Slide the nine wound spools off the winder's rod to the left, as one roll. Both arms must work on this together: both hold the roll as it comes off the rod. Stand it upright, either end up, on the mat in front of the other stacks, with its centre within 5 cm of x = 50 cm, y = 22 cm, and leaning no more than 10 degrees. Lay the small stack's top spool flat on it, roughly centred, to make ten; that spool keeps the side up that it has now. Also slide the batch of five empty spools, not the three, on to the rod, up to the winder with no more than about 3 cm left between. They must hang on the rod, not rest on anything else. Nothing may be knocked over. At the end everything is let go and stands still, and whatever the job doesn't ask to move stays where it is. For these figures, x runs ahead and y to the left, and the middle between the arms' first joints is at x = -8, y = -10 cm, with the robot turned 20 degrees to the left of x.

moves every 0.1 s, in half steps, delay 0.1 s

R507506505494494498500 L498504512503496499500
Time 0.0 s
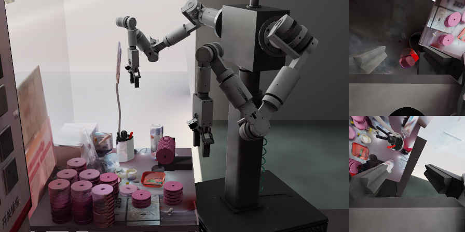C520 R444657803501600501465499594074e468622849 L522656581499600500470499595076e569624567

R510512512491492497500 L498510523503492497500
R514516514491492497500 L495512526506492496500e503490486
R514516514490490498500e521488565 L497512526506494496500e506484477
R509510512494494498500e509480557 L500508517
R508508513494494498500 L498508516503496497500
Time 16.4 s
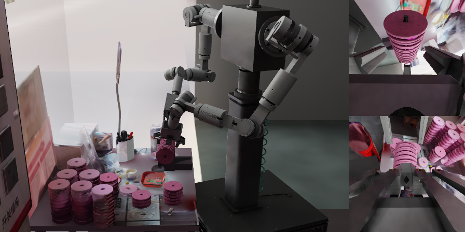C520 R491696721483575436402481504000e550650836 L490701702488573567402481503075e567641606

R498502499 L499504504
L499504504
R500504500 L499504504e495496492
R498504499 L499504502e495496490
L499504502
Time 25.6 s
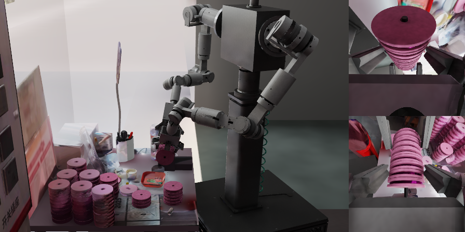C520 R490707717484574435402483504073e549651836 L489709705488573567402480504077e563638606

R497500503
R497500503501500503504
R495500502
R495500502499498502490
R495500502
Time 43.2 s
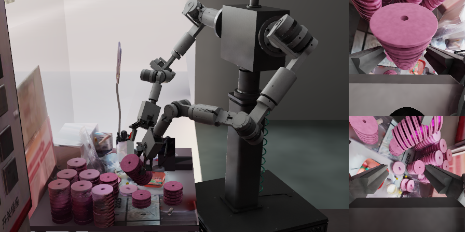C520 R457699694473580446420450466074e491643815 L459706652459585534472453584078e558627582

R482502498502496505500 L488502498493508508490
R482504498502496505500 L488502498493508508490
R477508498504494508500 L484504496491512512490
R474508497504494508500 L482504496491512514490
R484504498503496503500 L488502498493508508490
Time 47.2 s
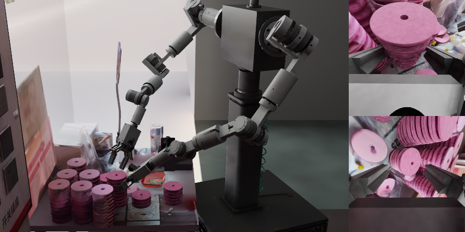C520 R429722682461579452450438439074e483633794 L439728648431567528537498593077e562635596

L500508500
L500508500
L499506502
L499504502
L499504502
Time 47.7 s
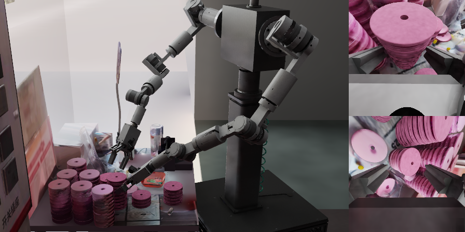C520 R429722682461579452450438439074e483633794 L439730648431567528537498593077e562636598

L500504500
L499504502
L499504502
L499504502
L500504500
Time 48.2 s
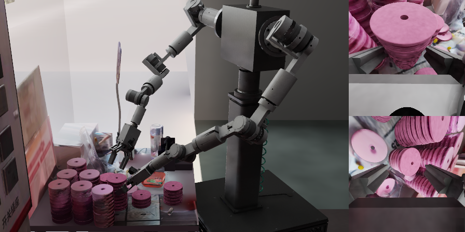C520 R429722682461579452450438439074e483633794 L439732648431567528536498593077e562636600

L500504500
L500504500
L501504503
L499506502
L500506500
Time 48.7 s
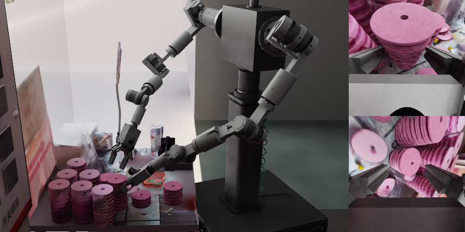C520 R429722682461579452450438439074e483633794 L438732648431566529537498593077e561636601

hold
hold
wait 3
L500498500500502500508
hold
hold
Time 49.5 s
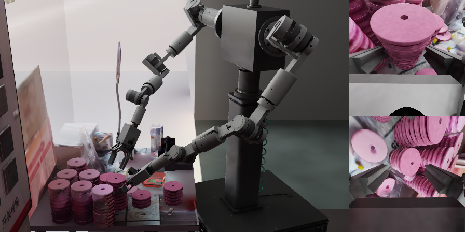C520 R429722682461579452450438439074e483633794 L438732649431566530538498593077e561636601

hold
hold
L503508497
L508516496
L510516497
L512518496
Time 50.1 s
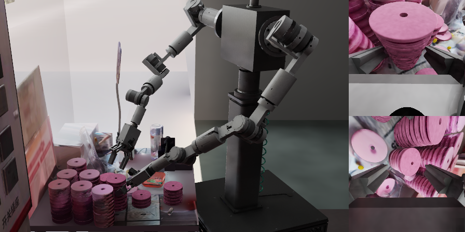C520 R429722682461579452450438439074e483633794 L439734649431566530538498592077e562637602

L512520496
L510518495
L515504495
L500500500
L500500500
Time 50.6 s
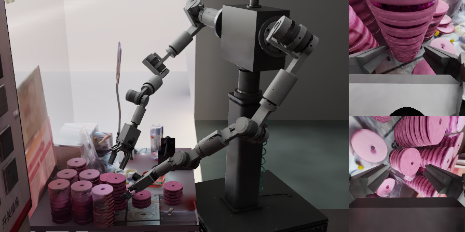C520 R429722682461579452450438439074e483633794 L443739647431566529538498593074e564639603

L504496501
L503500499
L510496495
L519490490
L524492487
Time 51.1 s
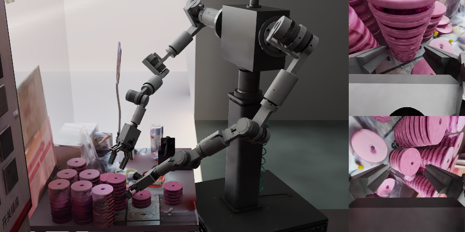C520 R429722682461579452450438439074e483633794 L444737647431566530538497593074e566639601

L533482484
L545472480
L549458475
L547446477
L549442475
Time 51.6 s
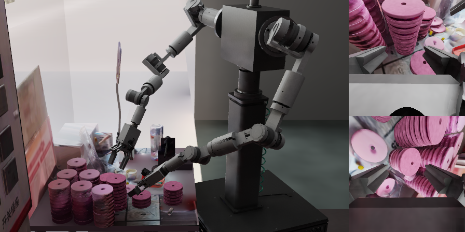C520 R429722682461579452450438439074e483633794 L454729643431566530538498592074e577639588

L548436479
L529468485
L508494495
hold
hold
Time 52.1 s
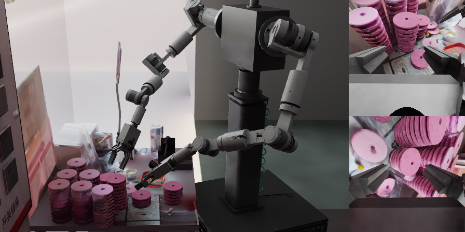C520 R429722682461579452450438439074e483633794 L461719639431566529538498592074e584637577

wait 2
R500504500
R500504500
R500504500
R501504498
R499504497
R498504499
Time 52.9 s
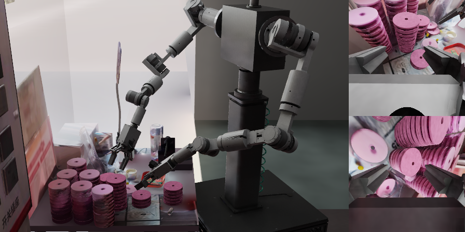C520 R429723681461579452450438439074e484633794 L461719639431566530538498593074e584637577

R500504500
R500504500
R501504498
R499506497
R499506497
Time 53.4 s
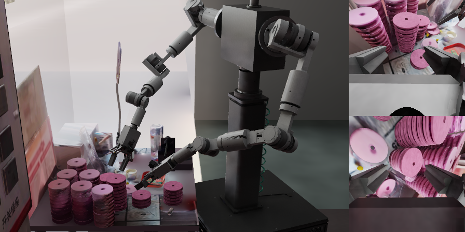C520 R429724681461579452450438439074e484633793 L461719639431566530538498593074e584637577

hold
R500504500
R500504500
R501504498
R499504497
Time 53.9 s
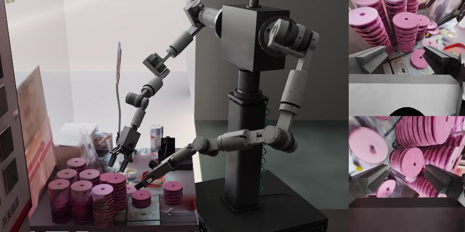C520 R429725681461579452450438439074e484633792 L461719639431566530538498593074e584637577

R501504498
R500504500
R500506500
R498506499
R499504497
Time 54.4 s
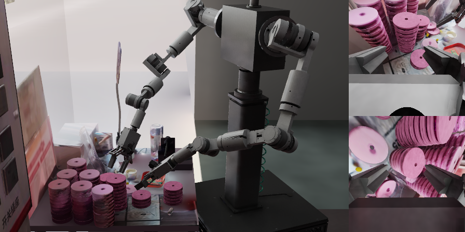C520 R428727681461579452450438439074e485633791 L461719639431566530538498593074e584637577

R501504498
R501504498
R500504500
R500504500
R498504499
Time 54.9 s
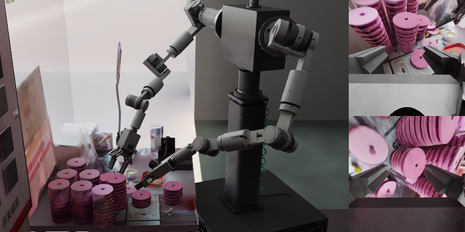C520 R428728680461579452450438439074e485633790 L461719639431566530538498593074e584637577

R499504497
R501504498
R500504500
R498506499
R499506497
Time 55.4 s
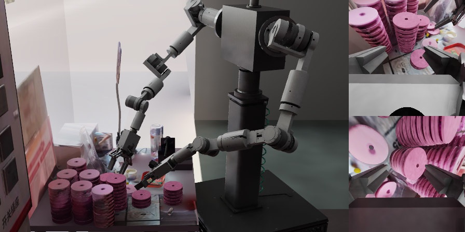C520 R428729680461579452450438439074e486633789 L461719639431566530538498593074e584637577

R501504498
R501504498
hold
R498504499
R498504499e510504495
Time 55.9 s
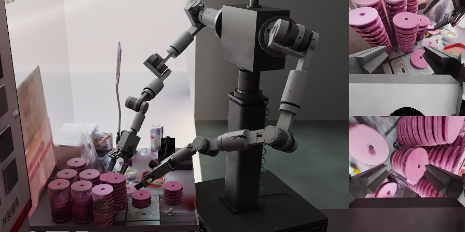C520 R428730680461579452450438439074e486632788 L461719639431566530538498593074e584637577

R501504498e512504496
R501504498
R500506500
R500504500
R498504499
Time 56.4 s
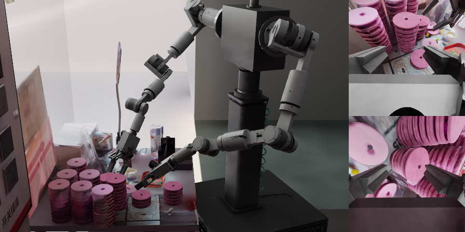C520 R428731679461579452450438439074e488633787 L461719639431566530538498593074e584637577

R498504499
R501504498
R501504498
R501504498
R499504497
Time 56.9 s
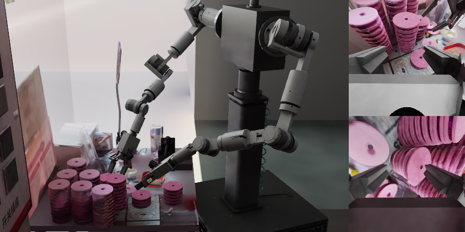C520 R428733680461579452450438439074e488632786 L461719639431566530538498593074e584637577

R499504497
R501504498
R500504500
R500506500
R500504500
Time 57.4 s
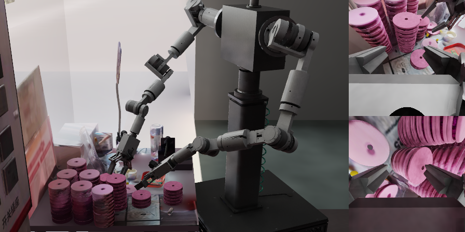C520 R428734679461579452450438439074e489632784 L461719639431566530538498593074e584637577

R501504498
R499504497
R499504497
R498504499
R500504500
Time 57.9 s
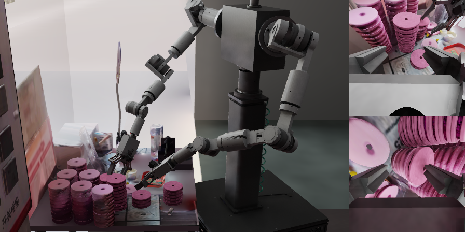C520 R427735679461579452450438439074e489632783 L461719639431566530538498593074e584637577

R500504500
R501504498
R501504498
R500504500
R500504500
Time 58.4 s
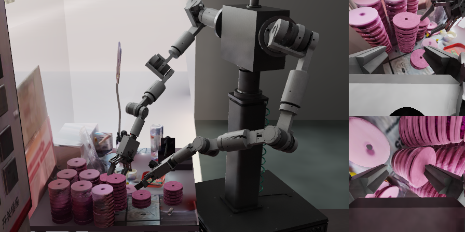C520 R427736679461579452450438439074e490631782 L461719639431566530538498593074e584637577

R500504500
hold
hold
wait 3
R500504500
R500506500
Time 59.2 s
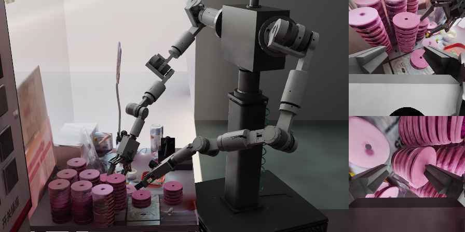C520 R427737678461578452451438439074e490631781 L461719639431566530538498593074e584637577

R505504504
R509502510
R508502513
R506500513
R507500511
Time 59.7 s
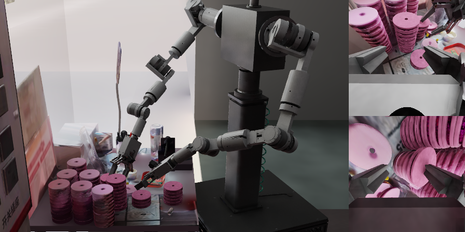C520 R430737679461578451451438439074e491633783 L461719639431566530538498593074e584637577

R506500506
R505502508
R505502508
R505502508
R504500508
